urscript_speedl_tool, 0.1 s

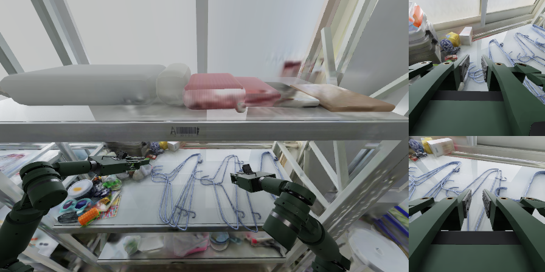R 143 496 427, -18 67 72, 97 0 24, 23. L -291 471 492, 40 57 72, 87 0 -49, 26. Base. Camera 622, 0 55 83, 100 0 0

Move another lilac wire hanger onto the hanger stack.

speedl(in_tool([0.000, 0.000, 0.000, 0.00, 0.00, 0.00]), a=5) # right
rq_move(182) # right
speedl(in_tool([0.000, 0.000, 0.000, 0.00, 0.00, 0.00]), a=5) # left
rq_move(176) # left
set_base([-0.002, 0.051, 0.00])
